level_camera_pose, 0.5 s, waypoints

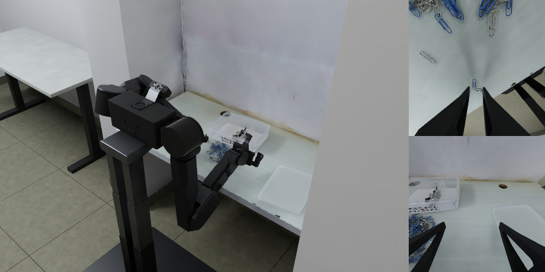R 228 1094 1461, 61 36 71, 76 -1 -65, 99. L -85 1184 1576, 0 100 0, 2 0 -100, 24. Camera 1214, 0 56 83, 100 0 0
R557774615561536571576499435099 L479796644500600500502500400024

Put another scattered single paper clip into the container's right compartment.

L478802645499600500502500400026
